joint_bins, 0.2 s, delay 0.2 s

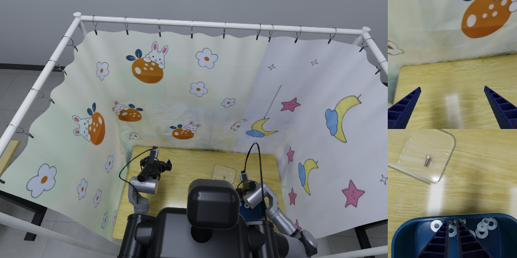R joints -6 -51 19 -130 -35 81 -57, 320 -256 94, 40 8 -91, 18 -98 -1, 14. L joints -8 9 8 -138 15 84 91, 437 226 241, 81 -11 -58, -13 -99 1, 103. Camera -122 40 1386, 56 0 -83, 4 -100 3

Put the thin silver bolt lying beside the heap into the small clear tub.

141 120 123 128 123 114 117 31 128 128 128 128 128 128 128 255
